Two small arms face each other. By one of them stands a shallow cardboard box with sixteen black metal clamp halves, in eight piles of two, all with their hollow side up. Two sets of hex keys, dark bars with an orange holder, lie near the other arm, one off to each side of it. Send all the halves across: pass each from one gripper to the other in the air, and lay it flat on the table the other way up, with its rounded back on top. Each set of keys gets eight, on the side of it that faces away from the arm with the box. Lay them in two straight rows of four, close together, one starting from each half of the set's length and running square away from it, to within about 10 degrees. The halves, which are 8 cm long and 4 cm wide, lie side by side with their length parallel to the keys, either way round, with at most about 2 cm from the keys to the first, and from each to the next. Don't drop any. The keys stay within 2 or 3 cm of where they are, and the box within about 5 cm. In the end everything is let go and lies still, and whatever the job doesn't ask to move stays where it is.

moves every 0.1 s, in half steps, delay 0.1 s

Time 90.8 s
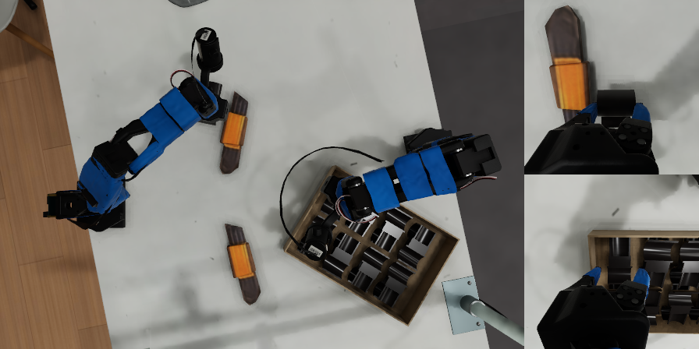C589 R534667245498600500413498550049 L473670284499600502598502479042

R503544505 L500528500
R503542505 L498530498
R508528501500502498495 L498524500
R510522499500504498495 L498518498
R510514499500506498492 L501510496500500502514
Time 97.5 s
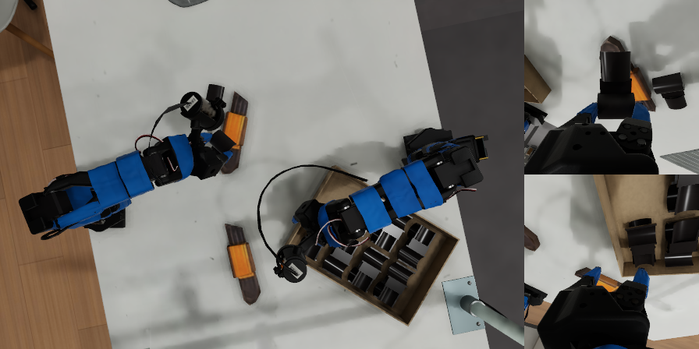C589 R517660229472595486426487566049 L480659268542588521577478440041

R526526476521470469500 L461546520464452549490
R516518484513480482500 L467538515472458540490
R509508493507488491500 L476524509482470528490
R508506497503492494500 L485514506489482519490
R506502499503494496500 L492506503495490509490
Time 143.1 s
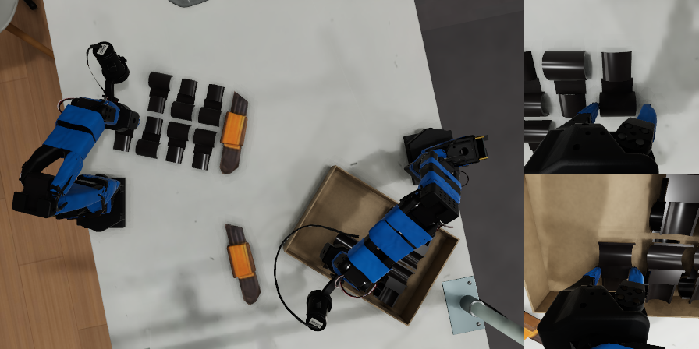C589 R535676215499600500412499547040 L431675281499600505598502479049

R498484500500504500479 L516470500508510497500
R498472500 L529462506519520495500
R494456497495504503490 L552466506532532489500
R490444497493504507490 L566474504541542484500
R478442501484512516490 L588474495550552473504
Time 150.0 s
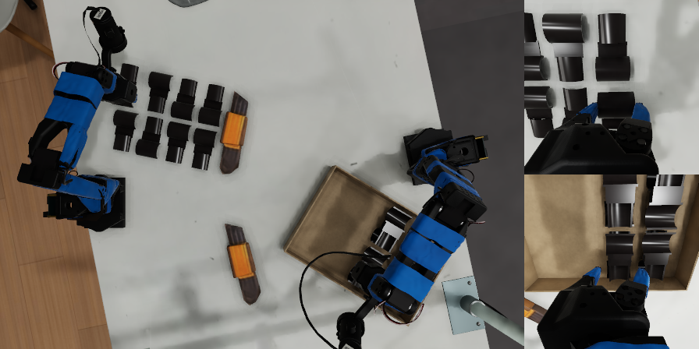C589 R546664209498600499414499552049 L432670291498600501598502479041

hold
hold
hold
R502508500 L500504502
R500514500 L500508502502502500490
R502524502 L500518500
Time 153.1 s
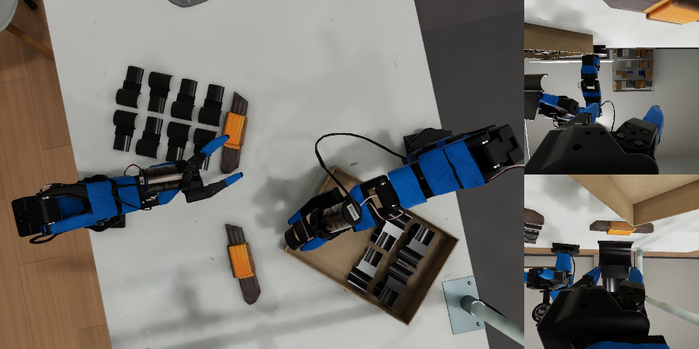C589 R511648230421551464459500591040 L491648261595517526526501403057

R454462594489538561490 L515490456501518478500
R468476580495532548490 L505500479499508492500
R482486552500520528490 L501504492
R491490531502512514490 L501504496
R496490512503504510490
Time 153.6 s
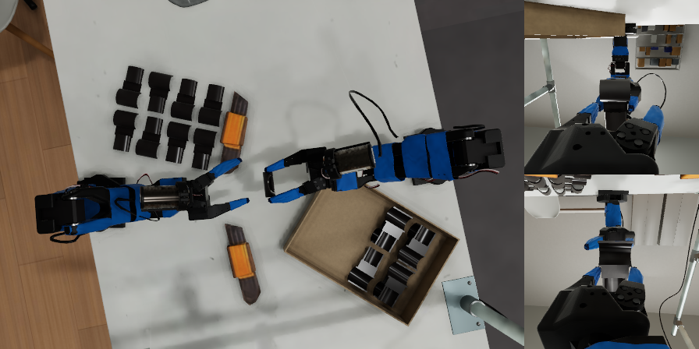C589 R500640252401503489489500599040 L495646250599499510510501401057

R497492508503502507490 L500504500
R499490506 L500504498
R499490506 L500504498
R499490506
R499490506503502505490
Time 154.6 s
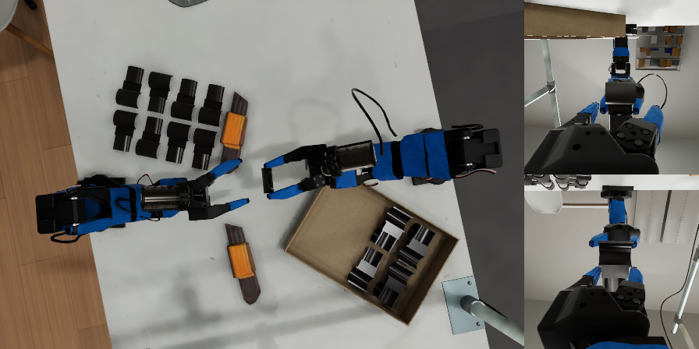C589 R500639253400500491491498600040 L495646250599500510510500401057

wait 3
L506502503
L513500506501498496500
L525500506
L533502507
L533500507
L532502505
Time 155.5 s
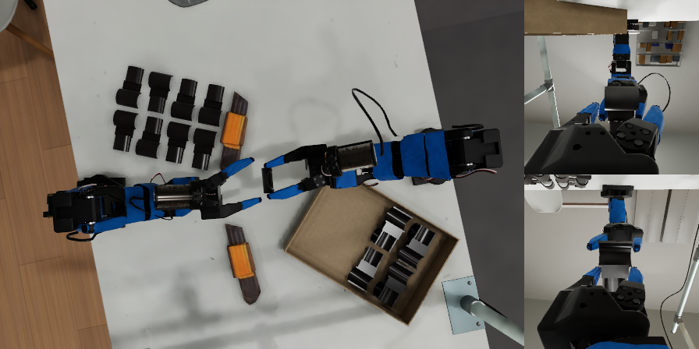C589 R500639253400500491491498600040 L500646250599497510510500401057

L519500509500496502480
L506500515500494502480
L500502514500494500467
L499502504500498500477
L501500504500498500477
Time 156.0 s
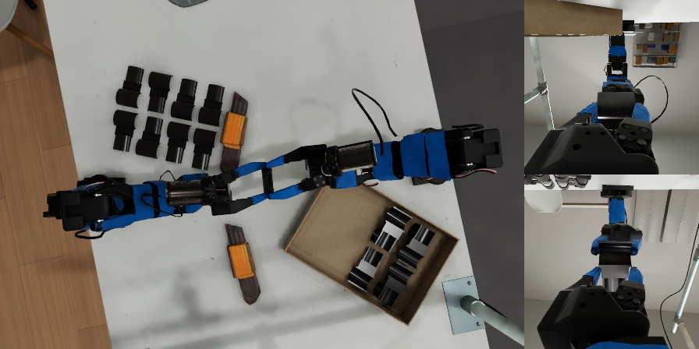C589 R500639253400500491491498600040 L504646252599498512512500401041

L502502502500498502477
R500500500500500500514 L500500502
R500500502500500500510
R502500502500500500508 L500494502500500498490
R506506503 L498488502501500494490
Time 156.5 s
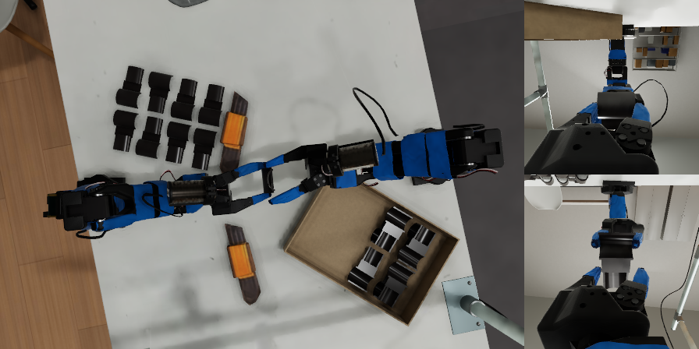C589 R499638253400498491491498600049 L504647252599500512512500401041

R519514493501496490500 L486492496504500499490
R529520482500492484500 L477496491507502505490
R535528457505482468500 L473504480513508518490
R536530435509472455500 L472514472519512533490
R549534414514462443500 L470520459528520547490
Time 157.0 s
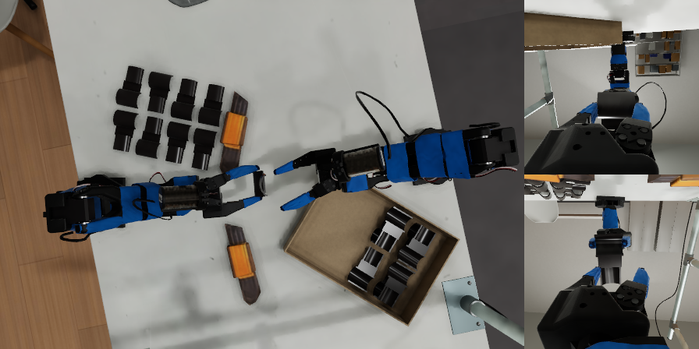C589 R504640251401509487487498599049 L500647251599506511511505401041

R559544402522456432500 L468524455534526556490
R574544398531448426500 L463532452541536563490
R588550400542446421500 L459532449545544567490
R598554409549444426500 L457528451545552567490
R602552422555444431500 L454526453545558565490
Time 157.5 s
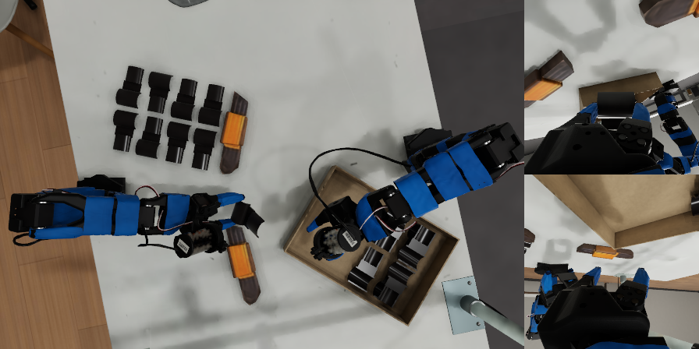C589 R520652226438570464447497585049 L491657239580559495471532410041

R596544441555450441500 L452528458541560565490
R590540455554454451500 L451532464537562564490
R573534470545464466500 L456526471530558555490
R557526482536472475500 L463520476523552548490
R531514492520484487500 L470516483517540539490
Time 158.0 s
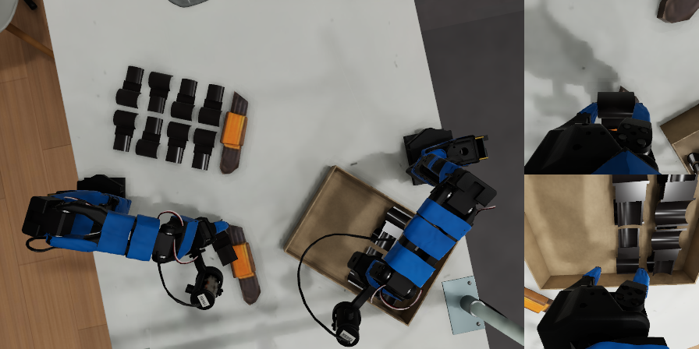C589 R544663211494600493416499554049 L477667227522597494411518459041

R515510496509492495500 L477512489512530528490
R508506501505498497500 L487504492506518515490
R508504501 L495500495503508507490
R506504501
R506504501
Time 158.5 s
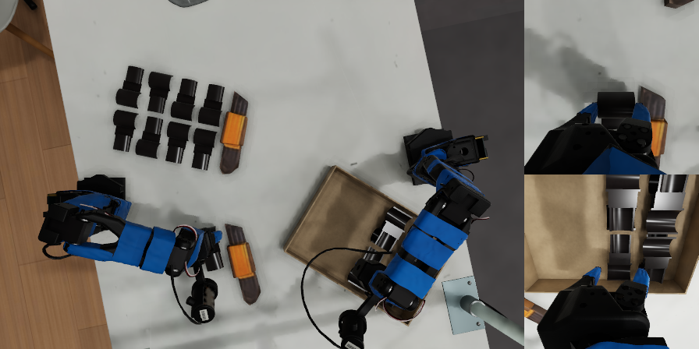C589 R546664210498600498413499550049 L474669225503600499403503476041

R506504503
R506504503
R504504503
R504502503
R502502500
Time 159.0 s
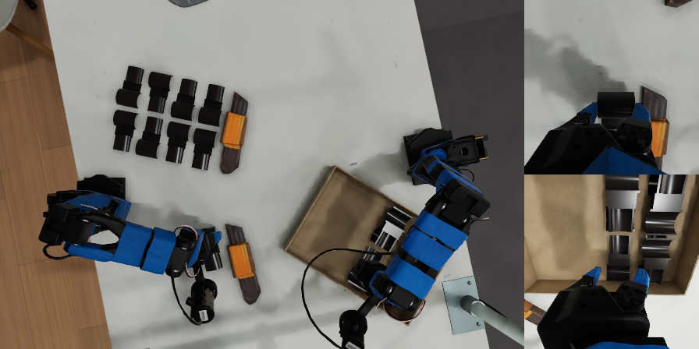C589 R547665210498600499413499549049 L473669225502600500403502477041

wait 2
R500508500 L502504502500502498490
R500516498 L504508503499504496490
R500532500 L501516504
R502542502 L499522504500502498490
R502544502 L500526502
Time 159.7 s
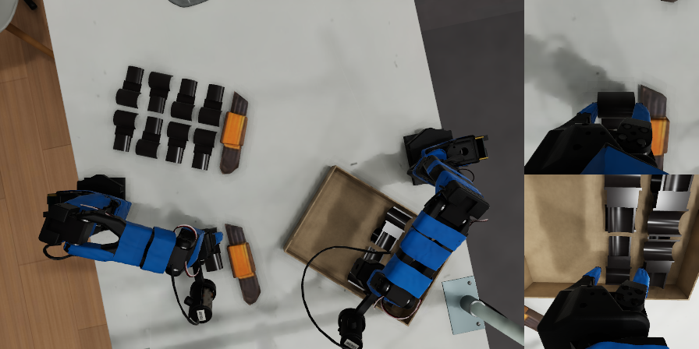C589 R547669210498600499413499549049 L474671224505600499402505480041

R502540502 L500528502
R506528501502500498495 L499522504
R508518499502502498495 L499514504
R507508495500500500492 L496508501500498500514
R505504497500502500494 L492504499500496500506
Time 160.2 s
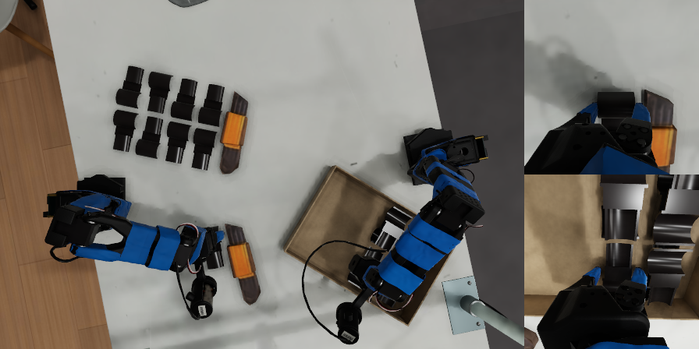C589 R548676210499600500412499548045 L474675224505600499402505481042

R502502498500502500475 L494502499
R500502500500502500478 L496502501
R500500500498504500479 L497490504
R500498500500504500479 L499478504500494500500
R498484500498502502479 L503466508496484489500
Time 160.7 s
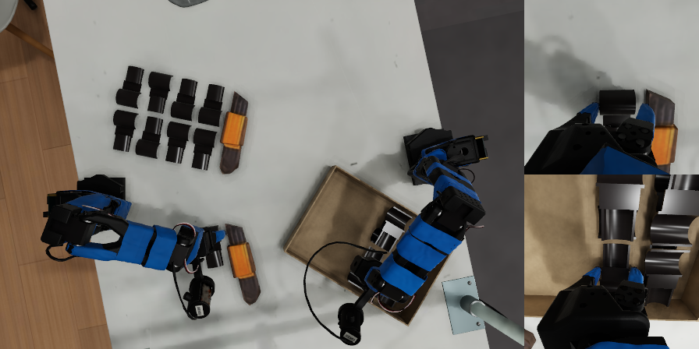C589 R548676210499600500412499548040 L473674225505600498402505481047

R498470498 L508458511491474480500
R496454497 L522454517483460465500
R490446497493504503490 L529458522478452456500
R472442498482512512490 L536454528470444445505
R458440500471518518490 L538450532463440438505
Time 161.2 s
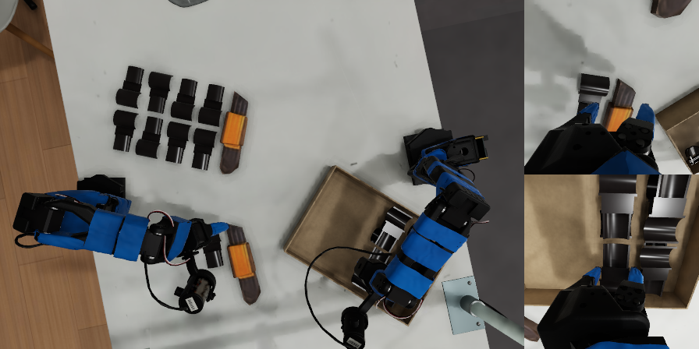C589 R548669210499600500413499549040 L479661228538592490418529450048

R431448514459530528490 L539446538457440433510
R413454526450538539490 L540444544453440432507
R398454550446546551490 L538444546453448432500
R388448562442552562490 L535444548452454430500
R390446585447556571490 L530454545455462437500
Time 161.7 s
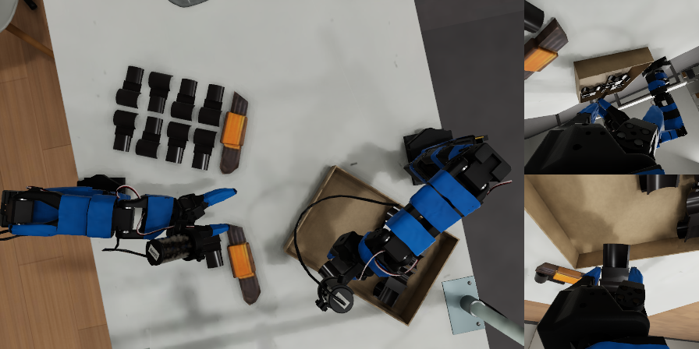C589 R528656216461586467433498574040 L490643239590543495480531407057

R394444600454556578490 L524460542460470444500
R409448610464554578490 L519474537468478455500
R425452612473550575490 L515476533475484462500
R445458599482542564490 L509484524483490475500
R461470589490536551490 L506488515490494484500
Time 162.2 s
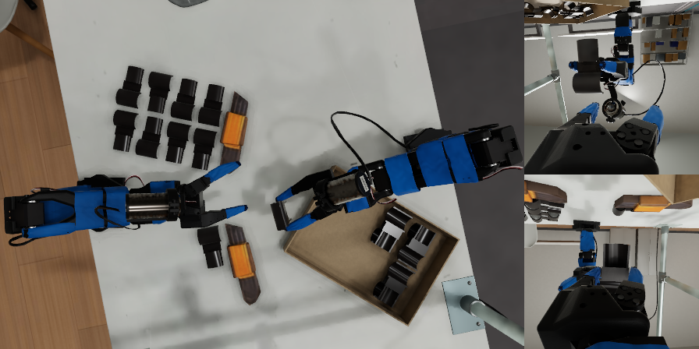C589 R504642242406525477475498597040 L495633248600497508508504400057

R477482559495522532490 L503496508495498493500
R489490537498514516490 L499504506
R496492516499506510490 L499502504
R497494508501502506490
R497492504 L499502504
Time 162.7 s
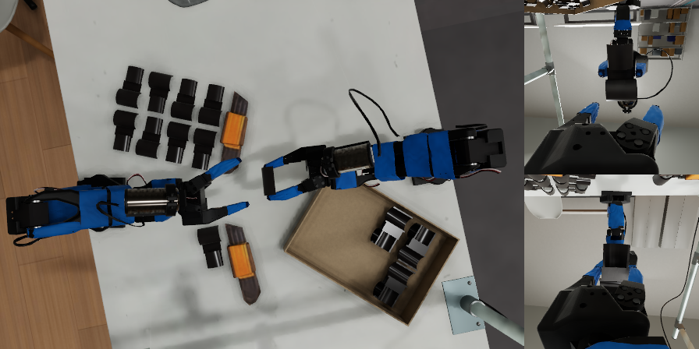C589 R499639253401505490490498600040 L495632249599493509509501400057

R499492504 L499502504
R499490504
R499492504
R499492504
R500492502
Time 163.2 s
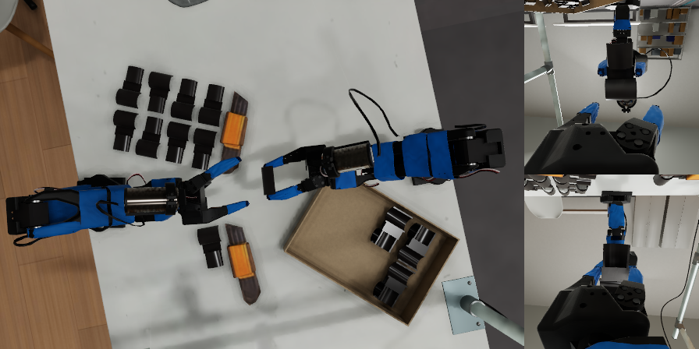C589 R499640253401505491491498600040 L495632250599493510510501400057

R500496502
hold
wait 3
L508502503499500504500
L514504504499500506500
L526500504499500504500
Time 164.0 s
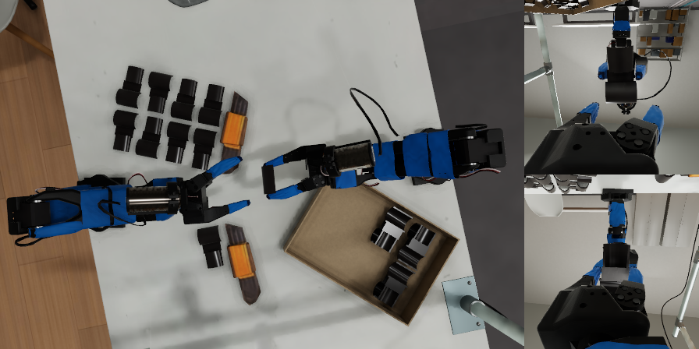C589 R499639253400504491491498600040 L496632250599494510510500401057

L534500505497500506500
L532498505
L530496502
L519500507500498500481
L506498511500496500481
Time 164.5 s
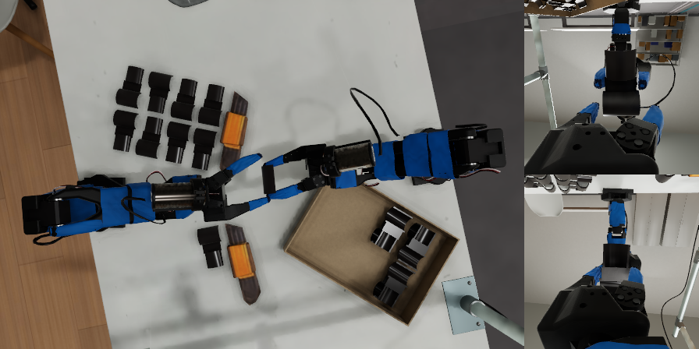C589 R499639253400503491491498600040 L503632251599497511511499401057

L503498510500496500466
L502498502500498498476
L502498500500500500477
L502500502500500500477
R500498500500500500514 L502498502
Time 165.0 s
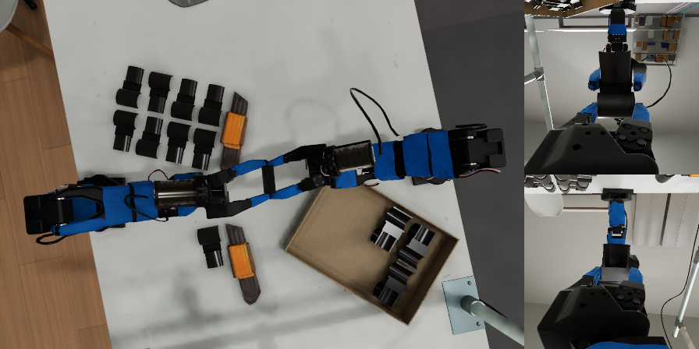C589 R499639253400503491491498600040 L504633253599497513513499401041

R500498502500500500511 L502496500
R504500503500500500508 L498494500500500498490
R506502501 L494490499501500494490
R521512493501496490500 L487492492504502499490
R535522483501492482500 L482498483505506505490
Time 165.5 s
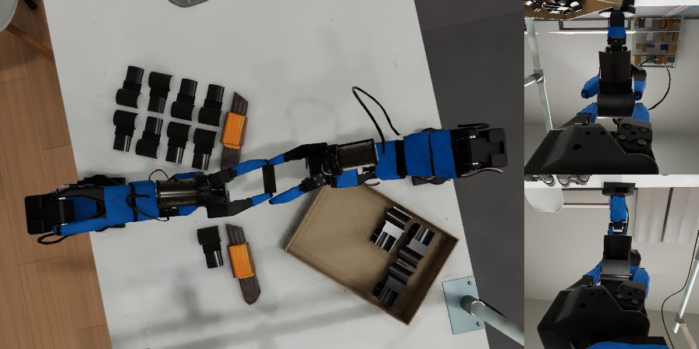C589 R500637254400501492492498600049 L503633253599498513513499401041

R549532459505482464500 L486510459510514518490
R560536438509472451500 L489526438513524532490
R578538423515460442500 L492536418522534544490
R591542416522454432500 L494542404529542551490
R608546423533448426500 L488544389534552556490
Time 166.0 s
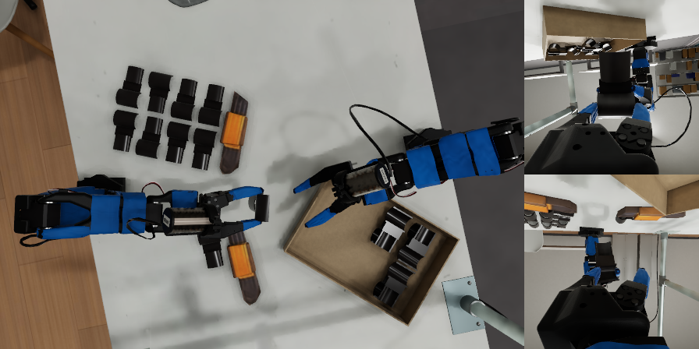C589 R515646241413542473469497595049 L501642239596528495492512401041

R619550435542444423500 L481552384540558560490
R622550453549444426500 L467556380546566559490
R619550471554446433500 L458554385546568555490
R605544489555452445500 L451550394545566551490
R591540501553456453500 L449546406544564545490
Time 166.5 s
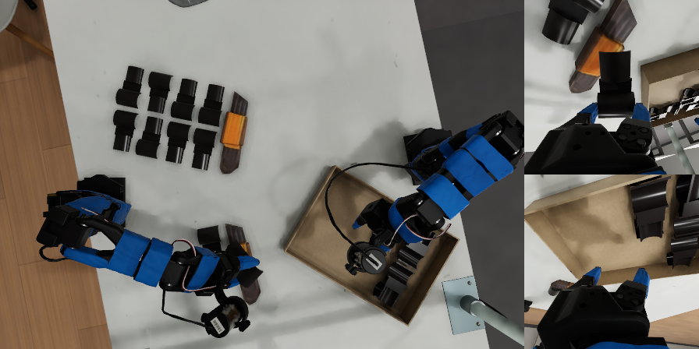C589 R544659227474593475427498568049 L493659208551582475430523432041

R568530506543468466500 L451538422537558536490
R549522509534476477500 L453530436530548529490
R527512508518488488500 L468516457521534519490
R511506506509496495500 L480506471511522510490
R505502505 L490498484504512503490
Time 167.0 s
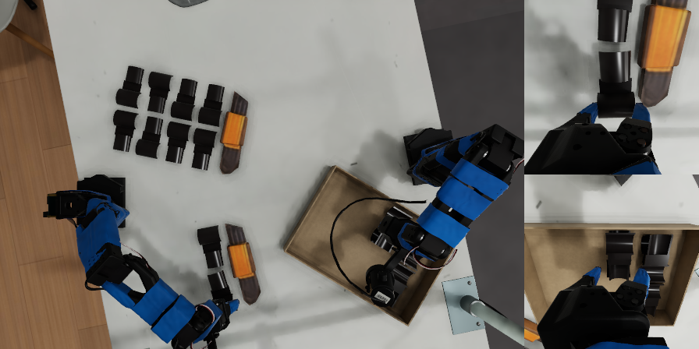C589 R557664228498600498413499550049 L482669192515598488404511473041

R506502503 L495496493500506500490
R506502503 L499494496
R505504505 L498494498
R503502505 L498494498
L498494498
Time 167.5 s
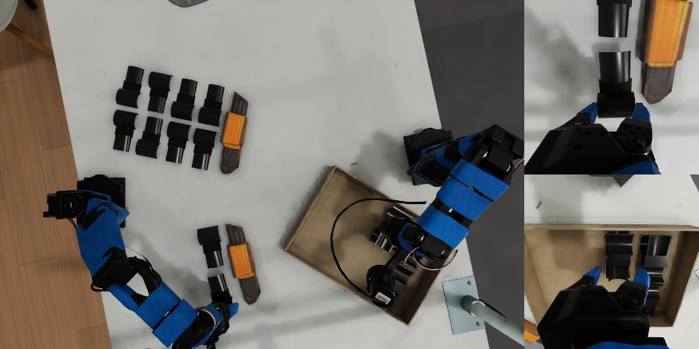C589 R557664228498600499413499550049 L482669191514598489404511476041

L498498498
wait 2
R500508500 L498502500
R500514500 L500508500
R500522500 L502514498500502500490
R500528500 L500524502
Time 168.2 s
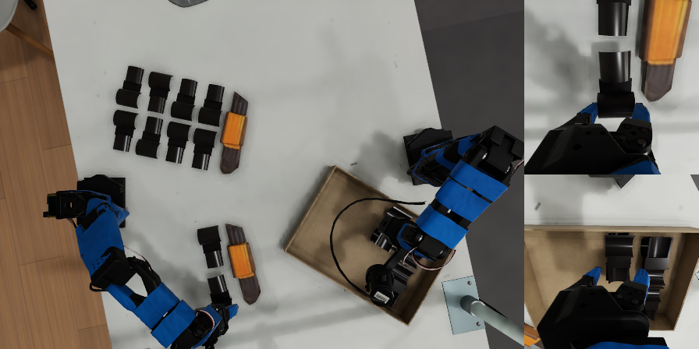C589 R558666228499600500413499549049 L481669190514598489403511476041

R502530502 L500528502502500502490
R502530502 L500528502
R504520499500500500495 L500520500
R507512497500502500495 L500518502
R507506497500502500491 L496512499502500502514
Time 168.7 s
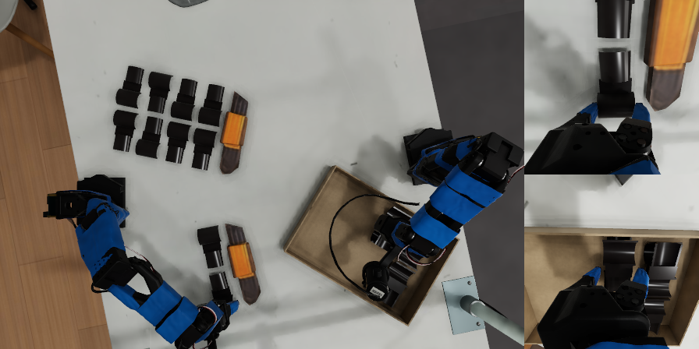C589 R558672228499600500413499549047 L481675191513599490403510477041

R506502499500502500494 L494506497500498502506
R502502498500502500475 L494504499
R500502500500502500478
R500498500498502500479 L497494504
R500498500500502500479 L499484506502496502500
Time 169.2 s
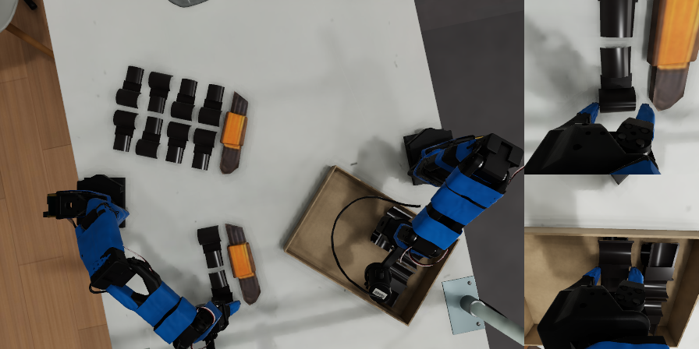C589 R559673227499600500413499548040 L481674190513598489403511478047

R498484498498502502479 L510474518495486495500
R496472497 L518470529487478490500
R493460495493504503490 L533470551475462478500
R489452492491506505490 L539478564468452471500
R470452487478514513490 L542478585461442464505
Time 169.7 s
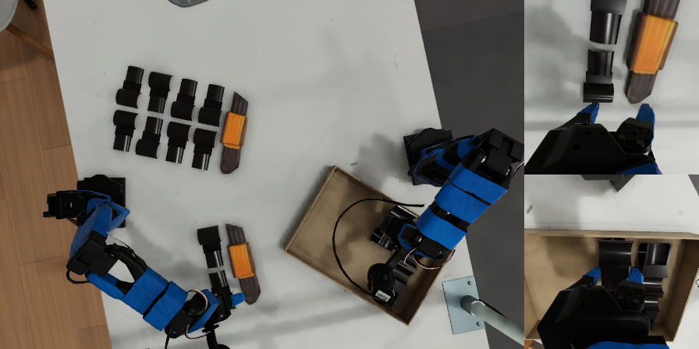C589 R560668228500600502412499548040 L486665197530593478411519458047

R451454479464522523490 L542476597456436457505
R424456483450532535490 L535474608453432449509
R405458488443540546490 L528472615452432444507
R388456508441548558490 L518472614458438443505
R375452524442554566490 L510470613460442440500
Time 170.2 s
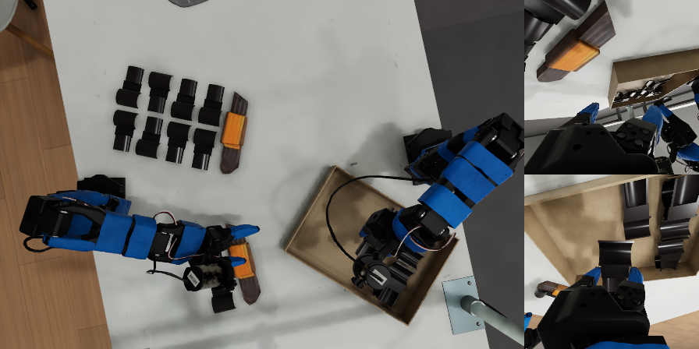C589 R542656224468590469428499570040 L496654224583551479463521409057

R369448550449556573490 L498478599467452447500
R369448568456556578490 L491484590472458453500
R383452584468552578490 L490492567479470465500
R400460590477548571490 L491494549486478472500
R423468586485540558490 L492498527492488485500
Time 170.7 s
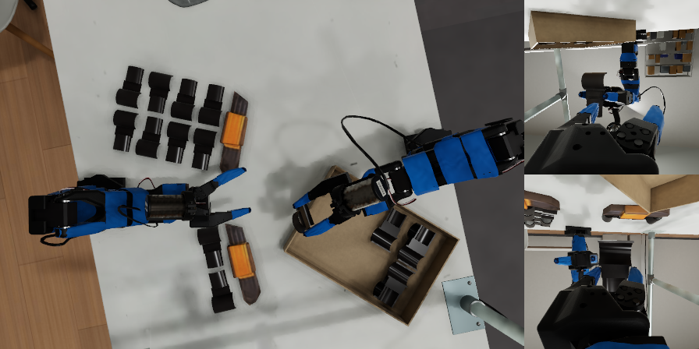C589 R512643237412535468466499594040 L496646246600506504504505400057

R444478577493532546490 L494504513496494497500
R464476551495520534490 L497506506
R480484529499512520490 L497508506
R492488511501504510490 L497508506
R497488508501504506490 L497506506
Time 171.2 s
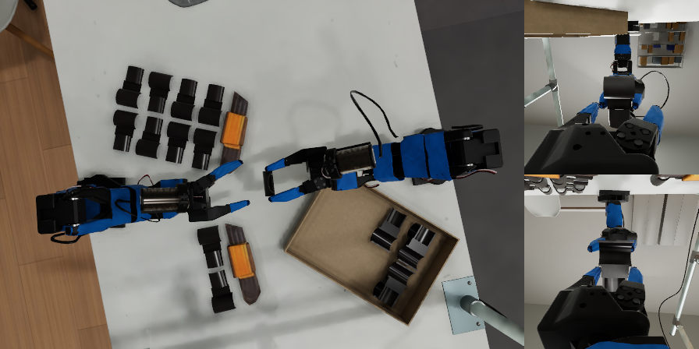C589 R500640252401503490490499599040 L495645249600498509509502400057

R497486506501502506490 L497508504
R497486506501502506490 L500504502
R497486506501502506490
R497486506501502506490
R499490506
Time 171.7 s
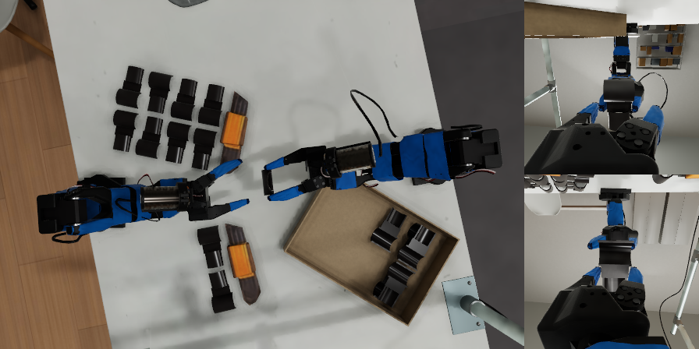C589 R500640252400502490490498599040 L495646250600499510510501400057

R499492504
R500496502
hold
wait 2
L508500501
L516496500498500498500
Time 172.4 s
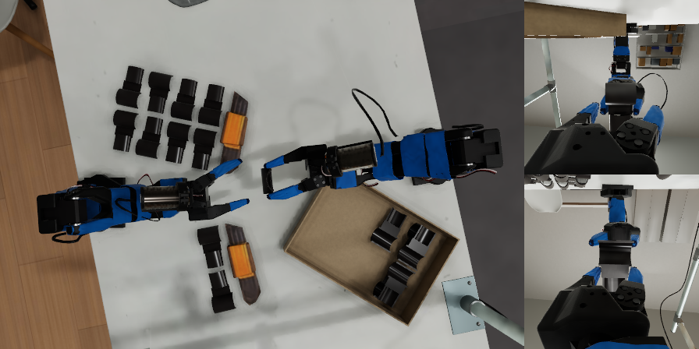C589 R500639253400500491491498600040 L495646250600500510510501401057

L528498502
L536498503
L534498505
L532498505
L519500507498498498480
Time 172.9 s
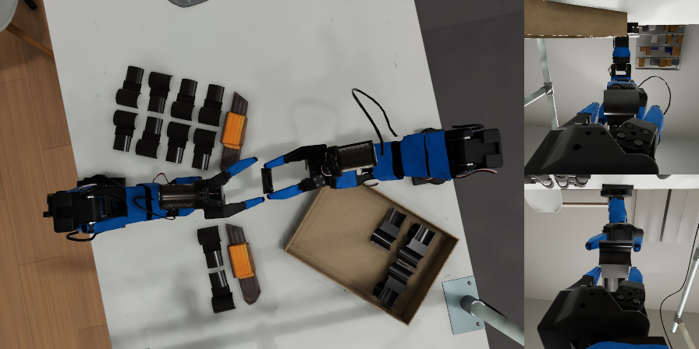C589 R500639253400500491491498600040 L501646250599499510510500401057

L508500511498496498480
L503500508500496500466
L501496504500498500477
L502496502500500498477
L502496502500500498478
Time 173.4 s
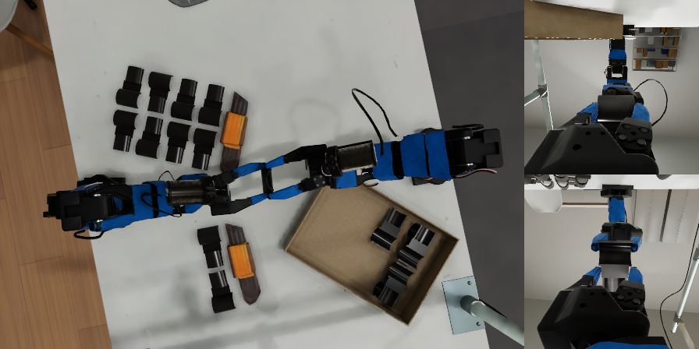C589 R500639253400500491491498600040 L503647252599500512512499401041

R500500500500500502514 L502494500
R500500500500500502511 L502492500
R504500503500500500508 L500490500501500496490
R508506503 L498488500501500492490
R521514493501496490500 L491490491504502499490
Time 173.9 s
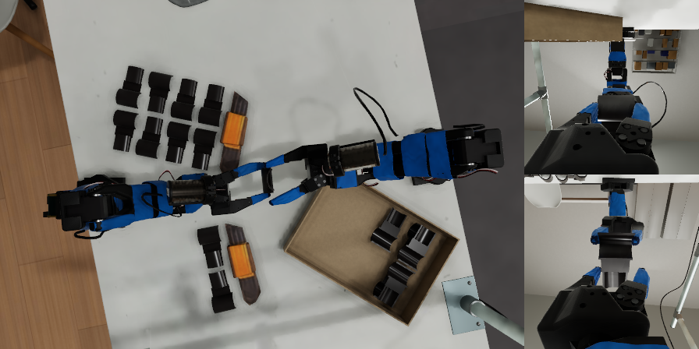C589 R500636253400496491491498600049 L503648252599501513513499401041

R533526483501492482500 L482494483506506503490
R548534461505482464500 L477502462508514517490
R559538440507472453500 L478514440509524532490
R578536425512462443500 L477518422516532543490
R591542418520454432500 L475522411523540552490
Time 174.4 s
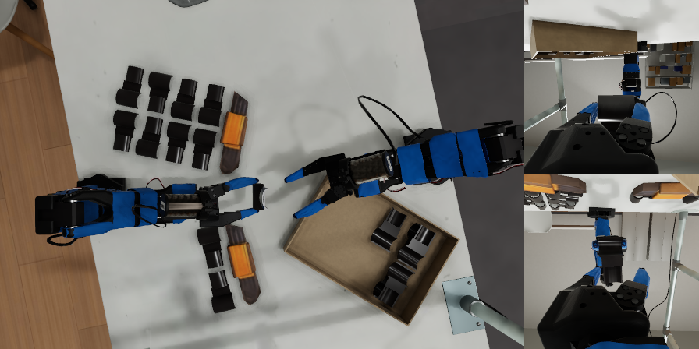C589 R510642245405524479478498597049 L498650243598519501500505400041

R606544425531450428500 L464526402530550557490
R619546433538446423500 L456524399536556560490
R622548453547446426500 L444524397540564558490
R619552471555448429500 L438524402542568557490
R607548489555452439500 L430528415546568557490
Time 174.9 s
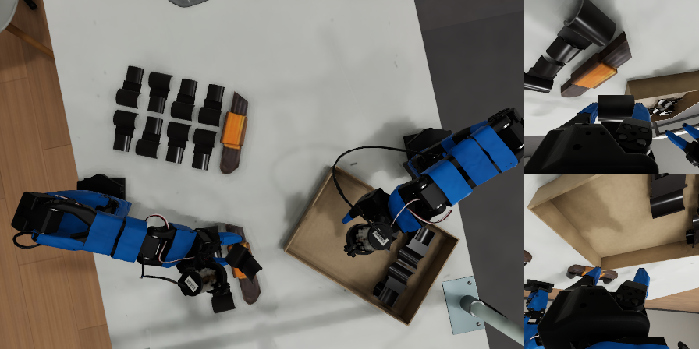C589 R539656229459585467435498576049 L486660218561575475445518419041

R593542502554456451500 L428526427547566551490
R570534508546468464500 L434522442542560543490
R551524510536476475500 L440520453537554536490
R529514506522488485500 L454514467528542526490
R514510504511496494500 L465508475521534519490
